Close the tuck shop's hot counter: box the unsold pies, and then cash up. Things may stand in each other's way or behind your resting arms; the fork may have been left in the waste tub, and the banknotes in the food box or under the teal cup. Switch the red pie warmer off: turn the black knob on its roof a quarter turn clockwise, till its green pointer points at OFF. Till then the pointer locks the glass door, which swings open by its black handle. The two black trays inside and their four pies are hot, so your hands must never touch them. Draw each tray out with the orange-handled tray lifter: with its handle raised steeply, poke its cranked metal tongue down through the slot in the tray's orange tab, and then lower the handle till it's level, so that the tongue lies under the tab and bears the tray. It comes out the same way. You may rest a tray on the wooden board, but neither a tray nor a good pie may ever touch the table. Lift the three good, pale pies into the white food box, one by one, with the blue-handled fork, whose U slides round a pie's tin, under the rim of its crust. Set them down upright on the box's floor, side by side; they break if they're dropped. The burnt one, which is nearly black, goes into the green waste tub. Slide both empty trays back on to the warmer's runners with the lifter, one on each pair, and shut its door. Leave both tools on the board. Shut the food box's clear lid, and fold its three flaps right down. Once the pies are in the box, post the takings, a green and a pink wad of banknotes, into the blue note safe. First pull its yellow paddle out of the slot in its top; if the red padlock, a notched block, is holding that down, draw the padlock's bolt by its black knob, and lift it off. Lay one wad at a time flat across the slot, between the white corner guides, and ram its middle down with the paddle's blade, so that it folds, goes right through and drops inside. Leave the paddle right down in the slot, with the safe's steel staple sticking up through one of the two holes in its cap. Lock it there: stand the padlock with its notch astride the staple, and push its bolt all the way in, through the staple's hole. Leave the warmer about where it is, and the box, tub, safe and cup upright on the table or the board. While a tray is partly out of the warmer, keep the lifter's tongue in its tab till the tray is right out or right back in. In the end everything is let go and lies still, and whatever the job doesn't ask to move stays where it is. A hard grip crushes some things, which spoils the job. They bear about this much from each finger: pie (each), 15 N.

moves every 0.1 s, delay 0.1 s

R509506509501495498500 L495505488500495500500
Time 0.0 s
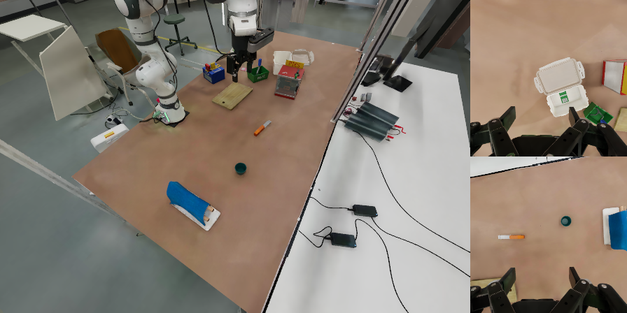C554 R509606427501600496435498424087e410556495 L657609662493600502454499411088e559559716

R517513519501491497500 L491511476500490500500
R522517524501489496494 L488515467500488499494
R520516523501489496494 L489514470500488499494
R519513522501490495493 L489512473500488499493
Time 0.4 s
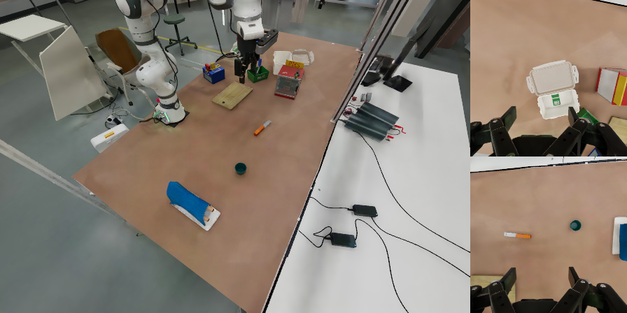C554 R517612435506600499448502415080e410556496 L653614652494600501469499405081e558559715

R520515522501490495500 L488512471500488499500
R520515524501489495495 L488513470501487499495
R520515523502489496500 L489514470501487500500
R520515522502489496495 L490513472500488500495
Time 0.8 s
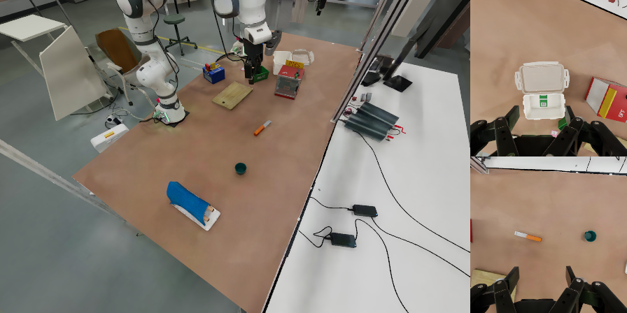C554 R526618444512599502462506408075e411555498 L647619640494600501487500401076e558559712

R521515522501489496500 L490512471500488499500
R521516522501490495495 L488512471500488499495
R521515523501490495500 L488513471501488499500
R521515523502489496495 L490514471501488499495
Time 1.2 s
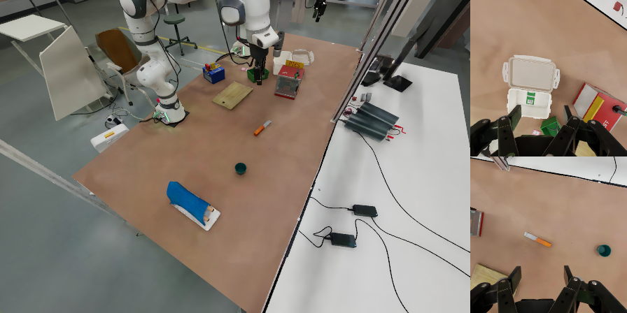C554 R535625454518598505477509403069e413556498 L642625628494600500505501400070e559560709

R521515522502489496500 L491513471500488499500
R522515522502489496495 L490512471500488499495
R521514522501489495500 L490512472501488499500
R521515523501490496495 L489512471501488499495
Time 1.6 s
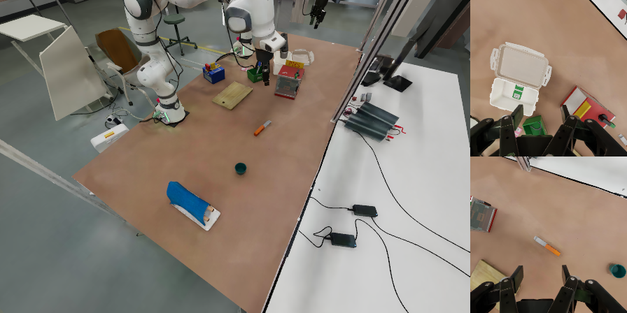C554 R544631463522597511494512401063e417557497 L637630617495600500523501403064e560562705

R521515522501490495500 L490512470500488499500
R521515522502489496495 L490512472500488499495
R521515523502489496500 L490512472501488499500
R521515522501489496495 L490512470501488499495
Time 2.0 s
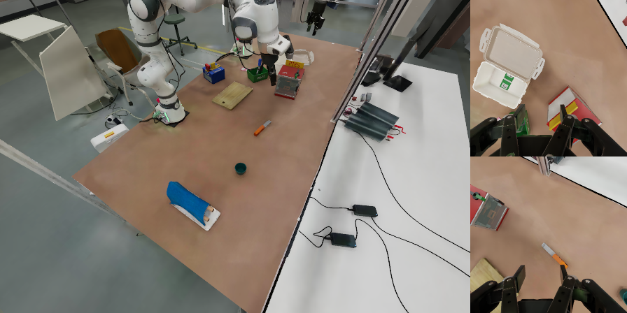C554 R552638472525595516510514401057e421558497 L632636605496600500540501408058e562565699

R523514522501489495500 L491512470501488499500
R522514523502489495495 L491512471500488499495
R522514522502490496500 L490512471500488499500
R522514522501490496495 L489512471500488499495
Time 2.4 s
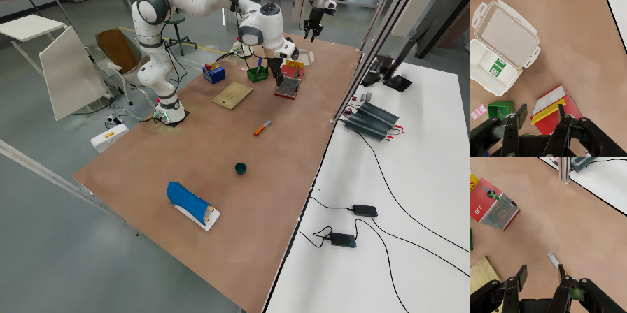C554 R561644481528593522526514405052e428561496 L627641593497600499556501417053e564569693

R522514523501489496500 L490512471501488499500
R522514523502489496495 L491512470501488499495
R521514522502489496500 L491512471501488499500
R522514522502489495495 L490512472501488499495
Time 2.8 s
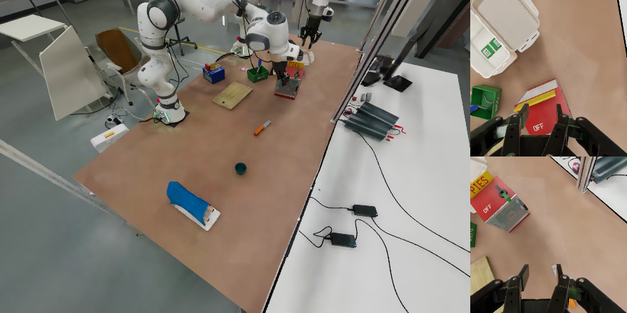C554 R570650490529592528542514410046e435565494 L622647581497600500570501428047e565575685

R522514524502489495500 L490511472501488499500
R522514523502489496495 L490511471501488499495
R522514522501490496500 L490512471501488499500
R521512520501491496495 L492511474500489499495
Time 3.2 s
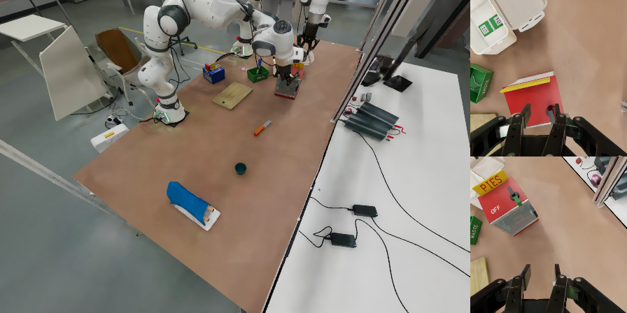C554 R578656499530589534557512418041e442570493 L617652569498600500582501442041e566582677

R517510518501492496500 L493509478500490499500
R514507514502493497500 L495506483501492499500
R508503507501496499500 L497502490501496499500
R506503507501497499500 L498502491500497499500
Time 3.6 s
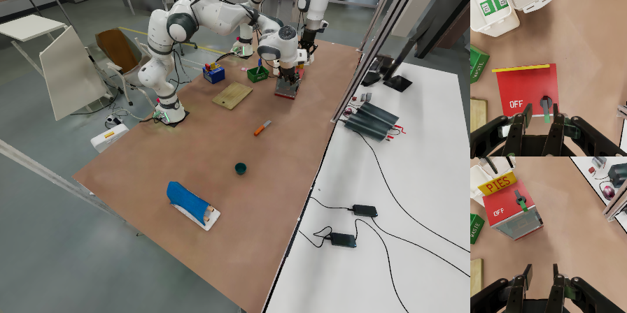C554 R584660505530587538564511424037e448575492 L614656562499600500587501451038e565588671

R506503507500496499500 L499502493500496500500
R507504509500496498500 L498503491500496500500
R507504506 L496504491500497500500
R505503505500498499500 L497502493500497499500
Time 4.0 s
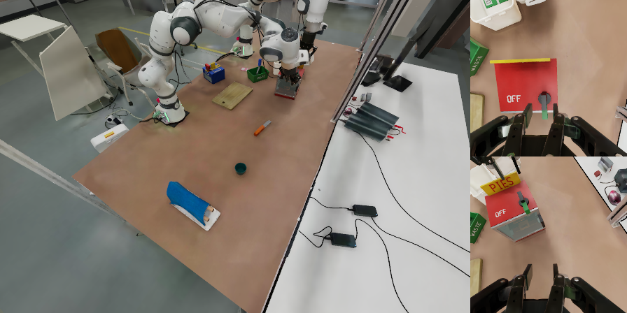C554 R586662507530587539568510427037e450577492 L613657559499600500590501456038e565592668

R505502505500497499500 L498501495
R506503505501497499500 L499502493500498500500
R505503504 L499502494501497500500
R503501503 L500500497
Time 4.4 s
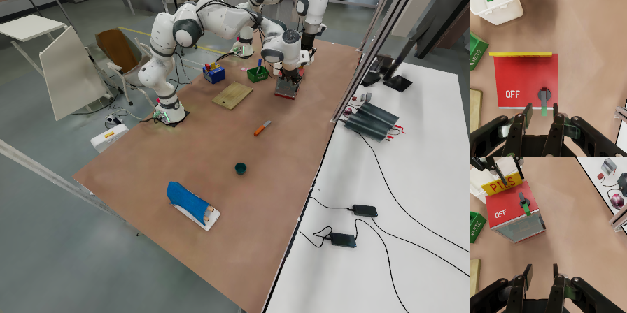C554 R588663509530586541570509429037e452579491 L612658557499600500591501459038e565595666

R501499502
hold
hold
hold
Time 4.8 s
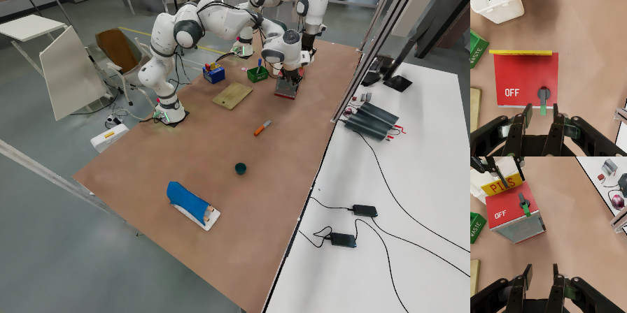C554 R588663509530586541570510429037e452579491 L612658556500600501592501460038e565596665

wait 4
L499513500
L497524501500501500500
L498522500
L499515500
L500511501
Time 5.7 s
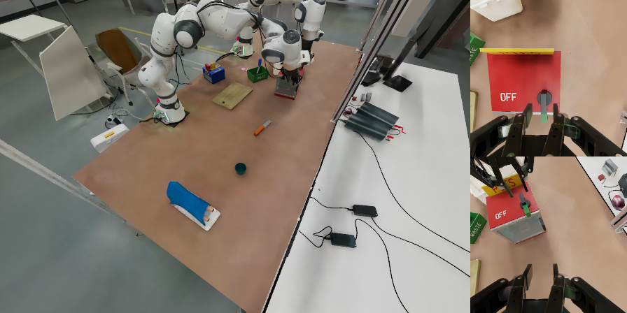C554 R588663509530586541570510429037e452579491 L611665557500600501591501459038e565595666

L499516500
L500510499
L501505499
L500505499
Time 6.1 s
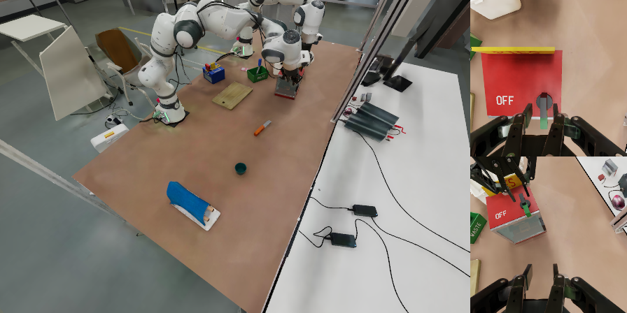C554 R588663509530586541570510429037e452579491 L611669557500600501591501459038e565594666

L500509500
L501509499
L501508499
L501508499
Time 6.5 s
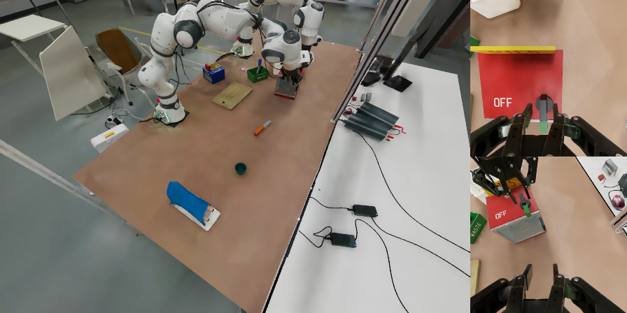C554 R588663509530586541570510429037e452579491 L611673557500600501591501459038e565594666

L500507498
L500504499
hold
L500500499499501500462
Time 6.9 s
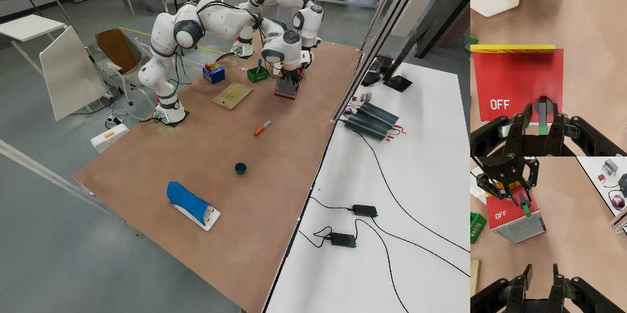C554 R588663509530586541570510429037e452579491 L611675557500600501591501459038e565594666

L500499499499501500462
L500500500499500500466
L500500500500500500475
L500500499500500500484
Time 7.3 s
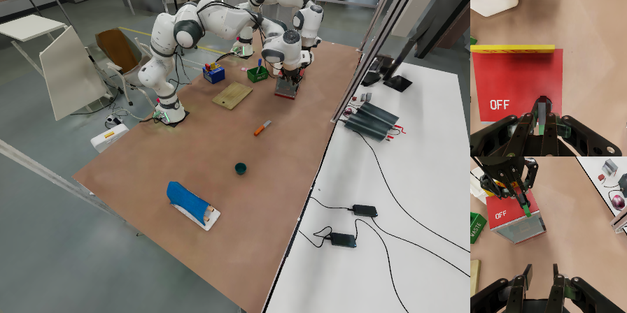C554 R588663509530586541570510429037e452579491 L611674557500600500591500459014e565594667

L500500499500500500487
L500500499500500500487
L500500499500500500487
hold
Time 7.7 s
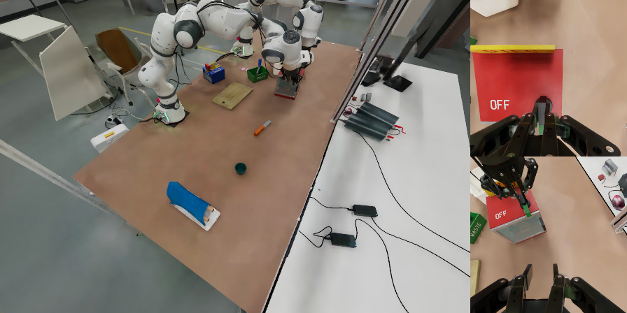C554 R588663509530586541570510429037e452579491 L611674557500600501591500459014e565594667

hold
hold
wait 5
L500500499499508500490
L500500500499516500490
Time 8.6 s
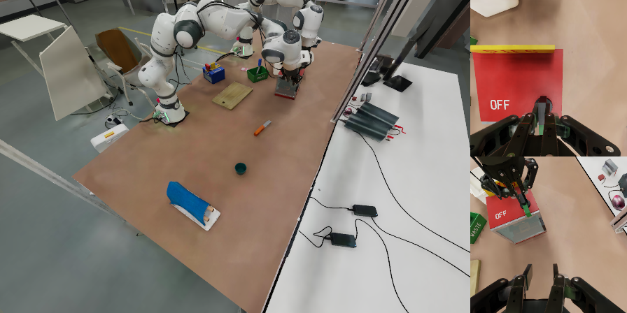C554 R588663509530586541570510429037e452579491 L611674557500600501589500454014e565594667

L500500500500519500490
L500500500500519500490
L500500500500519500490
L500500500500520500490
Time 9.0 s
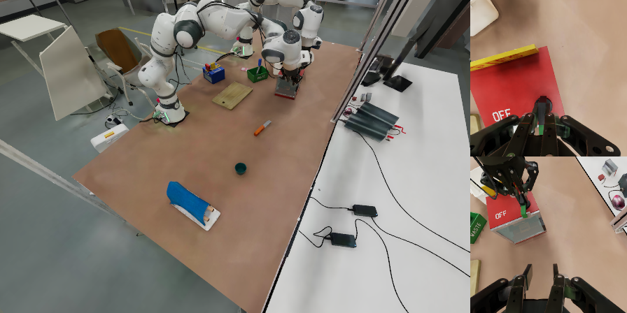C554 R588663509530586541570510429037e452579491 L611674557500600501572500431014e566594667

L499500500500520500490
L499500500500519500490
L499500500500519501490
L499500500500519501490
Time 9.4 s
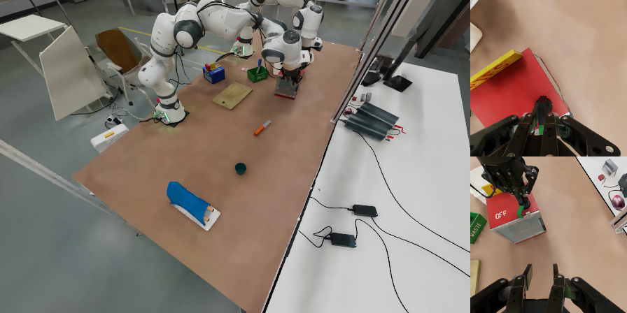C554 R588663509530586541570510429037e452579491 L611674557501600501549500413014e567595667

L499500500500519501490
L499500500500519500490
L499500500500519500490
L499500500500519500490
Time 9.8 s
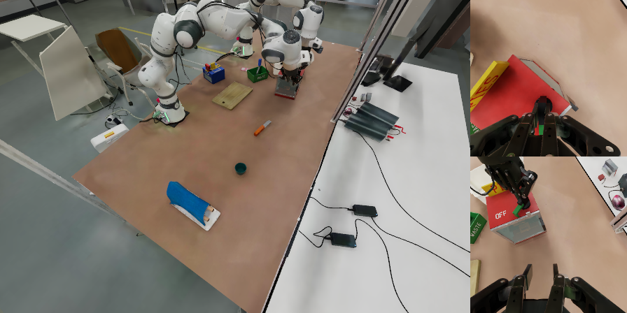C554 R588663509530586541570510429037e452579491 L611674557501600501523500403014e567595667

L499500500500519501490
L499500500500520501490
L499500500500520500490
L499500500500519500490
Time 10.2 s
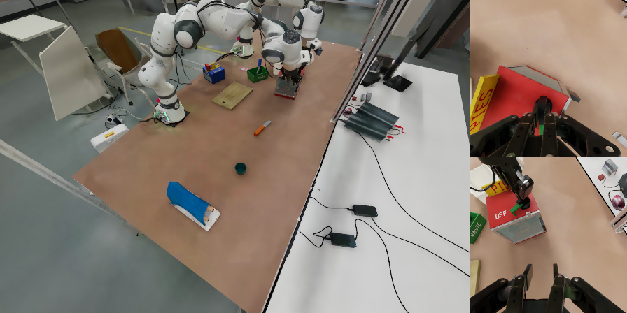C554 R588663509530586541570510429037e452579491 L611674557500600501494501400014e568595668

L499500500500519500490
L499500500500519501490
L499500500500519501490
L499500500500519500490
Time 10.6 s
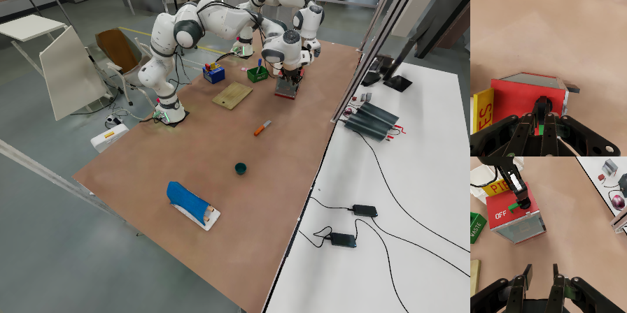C554 R588663509530586541570510429037e452579491 L611674557500600501469501405014e569595668

L499500500500511500490
L499500500500503500490
hold
hold
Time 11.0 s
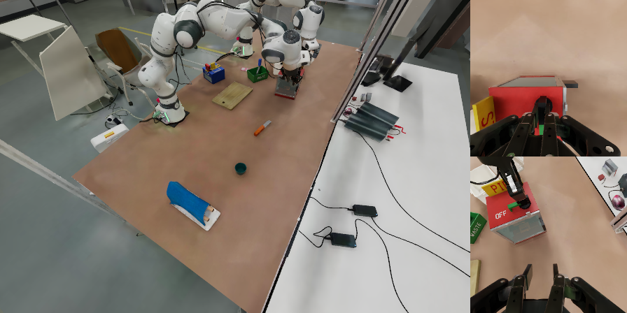C554 R588663509530586541570510429037e453580491 L611674557501600501457501410014e569596668

R507505509500495498500 L499500500500500500522
R514510517500491497500 L499500500500500500522
R520515522501490497500 L499500501500500500521
R519514520501491497500 L501501503500500500513
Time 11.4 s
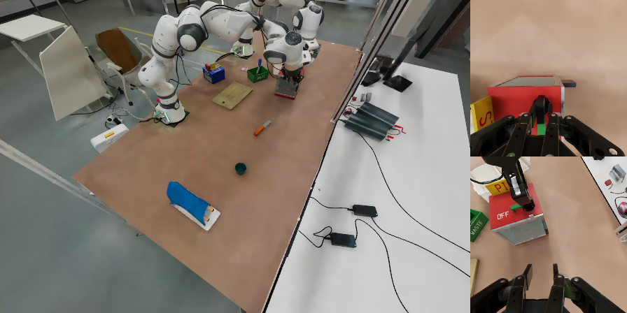C554 R593667515528585544577507437037e457584491 L611674556500600500457500410031e569595668

R515509517501492497500 L501485503
R512506515500493497500 L500469501
R512506513500494498500 L499459501
R508504508501496499500 L499477501
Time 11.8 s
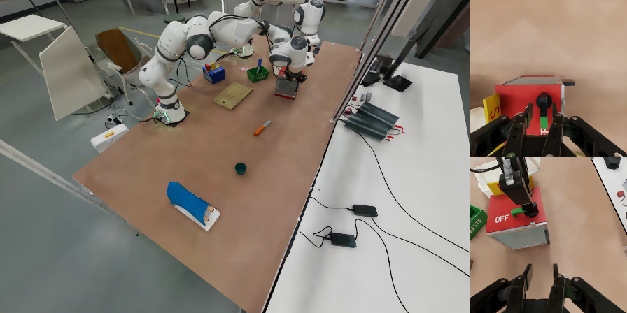C554 R599670522527584547583504445037e463593492 L611664557501600500457500410035e568593670

R510507511501494498500 L498488512
R514509516501492497500 L498489523500498501500
R519513523501490497500 L497489535
R520514522500490496500 L496497537500497500500
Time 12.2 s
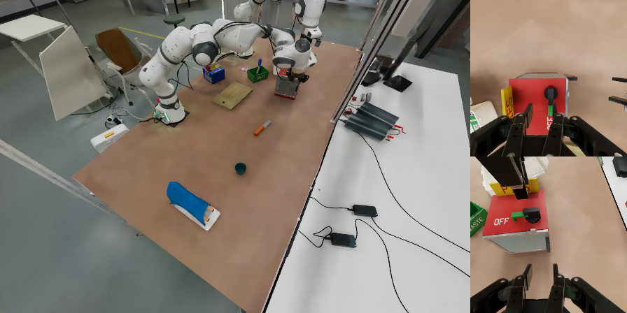C554 R604675528524583551589502454037e468601494 L611658565501600500459500409035e567585675

R512505511500494498500 L494510534500497500506
R504498503 L496509533500497500506
R499496498 L496503535500497501505
L496503536499497501500
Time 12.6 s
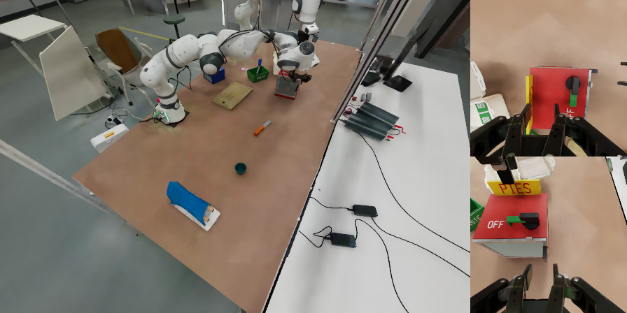C554 R607676530523582552591500459037e472611496 L610661579501600501463501407041e564573687

L496505535499497500500
L496506535
L495505534500498500500
L496505534499497501500
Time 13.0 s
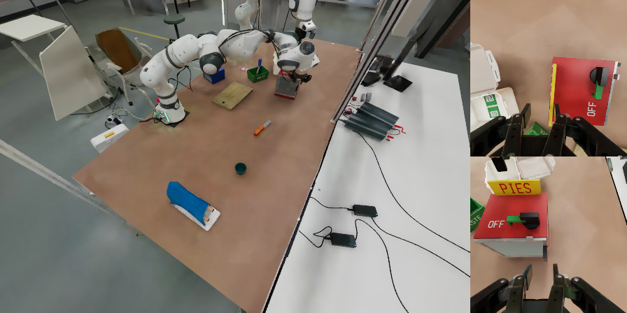C554 R607676531523582552591500459037e472611496 L609662593501600501466501406043e559565697

L497504535499497501506
L497504535499497500506
L496504534500497500506
L496505534
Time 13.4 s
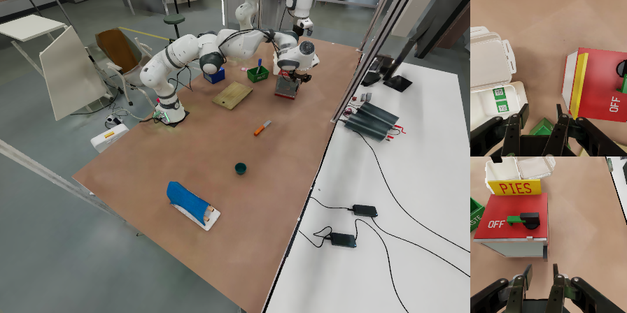C554 R607676531523582552591500459037e472610496 L609664607501600501470501405049e552559705

L497505534499498501500
L497504535499497500500
L496504535499497500505
L496504534499497500505
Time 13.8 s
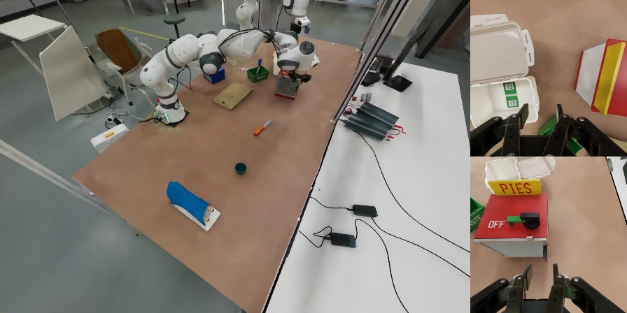C554 R607676531523582552591500459037e472610496 L608666621501600501473501404052e544556713

L497504534499497500505
L498505534500497500500
L496504534499497500500
L497504534499497501500
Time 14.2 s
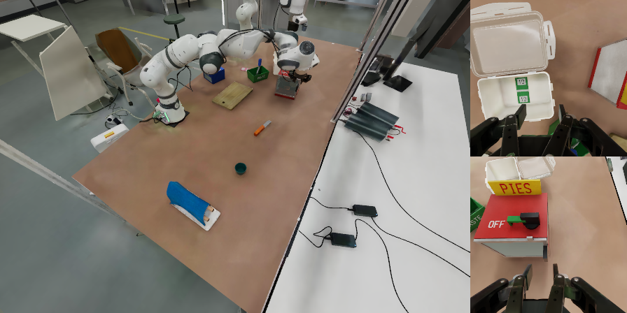C554 R607676531523582552591500459037e472610496 L607668635501600501478501403057e536554719

L497504535
L497504533500498500500
L497506532499497500506
L497508533499497500506
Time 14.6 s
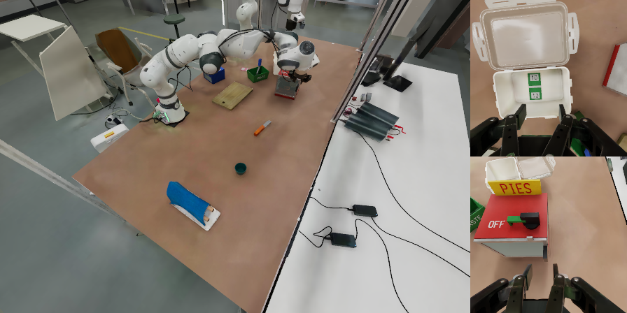C554 R607676531523582552591500459037e472610496 L607670649501600501481501402059e530553724

L497516528499498500505
L497523522499498500500
L498528511
L501526505
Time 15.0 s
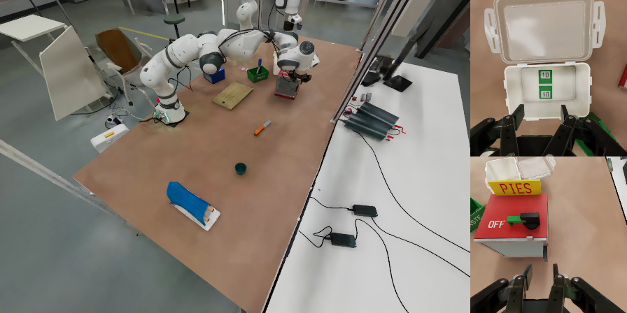C554 R607676531523582552591500459037e472610496 L606678658501600500484500401064e527553726

L501521499
L501511499
L501508501
L501509501
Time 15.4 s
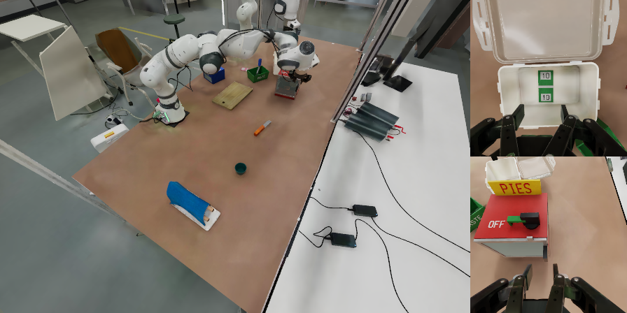C554 R607676531523582552591500459037e472610496 L606684658500600500483500401064e531553724

L500512501
L501511500
L501507500
L501507500
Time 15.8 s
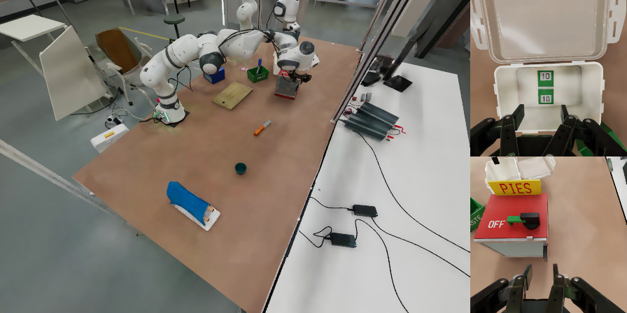C554 R607676531523582552591500459037e472610496 L606688658500600500483500401064e533553723

L501508500
L501508500
L501504500
hold
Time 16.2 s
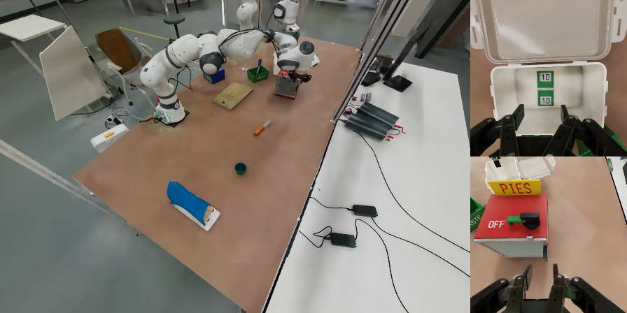C554 R607676531523582552591500459037e472610496 L606691658500600500483500401064e535553722

hold
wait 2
R503511507 L500513501
R507523514 L500527501
R510529518 L501538500
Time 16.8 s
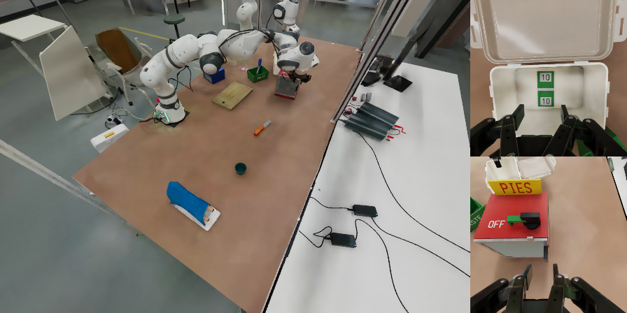C554 R607680533523582552591501459037e473613497 L606695659500600500484500401064e539554720

R510526515 L502537500
R507517511 L502532500
R506515509 L501530500
R504511505 L501520500
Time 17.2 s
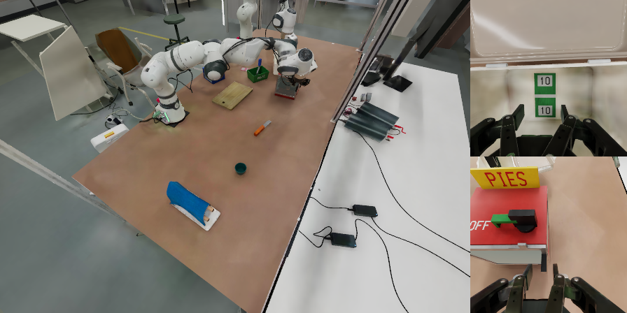C554 R610689539523582552591500459037e475623501 L606709659500600500484500401064e550556715

R503508503e501511504 L502517500
R502504502e501506502 L502515500
R502505503 L501519500
R502507502e501508503 L501515500
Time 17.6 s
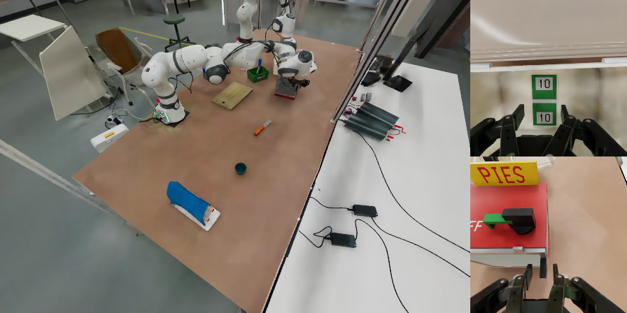C554 R611692541523582552591500459037e476629504 L606716659500600500484500401064e556559712

R501503501e500499501 L502510500
Re500492499 L501508500
R501499498e500492498 L501510500
R500500498e500492498 L501509500
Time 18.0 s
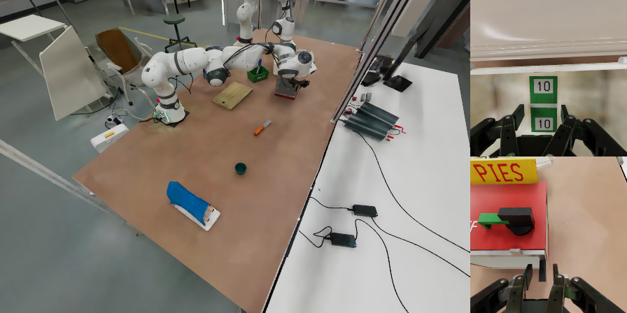C554 R612692541523582552591500459037e476632504 L606720659500600500484500401064e560561710

R500501498e500492498 L501506500
R500501499501501500462e500489498 L500504499
R500500499500501500462e500489498 L501504500
R500499499500500500465 L501505500
